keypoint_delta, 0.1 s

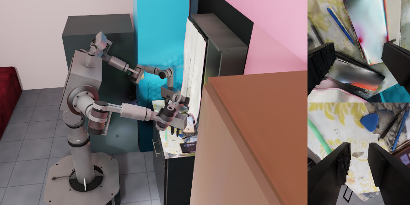R 141 1213 1422, 6 99 11, 88 0 -48, 27. L 126 1213 1716, 5 100 0, -76 4 65, 72. Camera 1265, 0 56 83, 100 0 0

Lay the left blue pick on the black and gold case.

R524500474513500502496500492 L504500432533499521493498486
